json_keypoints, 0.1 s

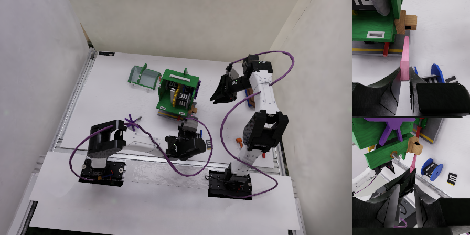R 320 -188 224, 7 71 -70, -1 -71 -71, 27. L 220 -87 109, 95 -13 -29, -14 -99 -1, 15. Camera -161 -50 922, 47 3 -88, 10 -99 2
{"right": {"points": [311.5, -272.9, 308.9, 320.1, -171.7, 240.9, 319.9, -204.6, 207.8]}, "left": {"points": [106.2, -71.6, 144.0, 217.5, -104.1, 108.7, 222.3, -69.9, 109.1]}}

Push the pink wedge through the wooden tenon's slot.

{"right": {"points": [311.5, -272.9, 308.9, 320.1, -171.4, 241.1, 319.9, -204.8, 207.6]}, "left": {"points": [107.1, -71.8, 148.5, 220.1, -96.2, 114.9, 222.6, -76.4, 115.0]}}
